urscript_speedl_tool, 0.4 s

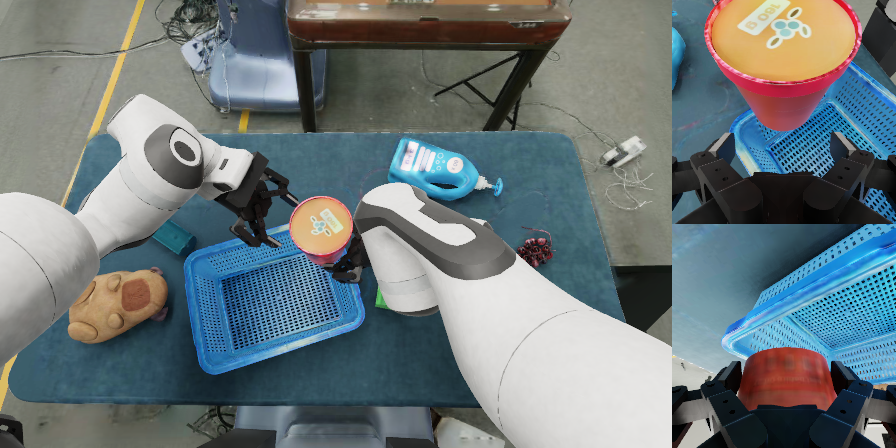R -13 704 241, -67 71 24, -34 0 -94, 78. L -110 656 276, 61 76 -22, -33 0 -94, 85. Camera 859, -2 92 39, 100 2 0

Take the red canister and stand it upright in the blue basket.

speedl(in_tool([0.000, 0.000, 0.000, 0.00, 0.00, 0.00]), a=5) # right
rq_move(140) # right
speedl(in_tool([0.017, 0.004, 0.095, 0.00, 0.00, 0.00]), a=5) # left
rq_move(0) # left
